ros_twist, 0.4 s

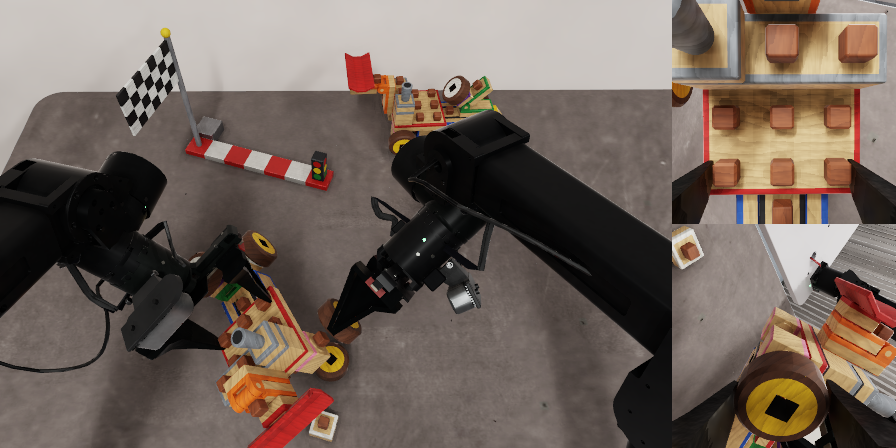R 259 -25 200, -43 71 -56, -56 28 78, 51. L 274 94 177, -14 -67 -73, -42 71 -57, 77. Camera 19 -5 714, 58 -3 -81, -4 -100 0

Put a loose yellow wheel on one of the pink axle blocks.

right_twist: {linear: {x: -0.011, y: 0.019, z: -0.015}, angular: {x: 0.02, y: -0.01, z: 0.00}}
right_gripper: {position: 0.038}
left_twist: {linear: {x: 0.000, y: 0.000, z: 0.000}, angular: {x: 0.00, y: 0.00, z: 0.00}}
left_gripper: {position: 0.064}
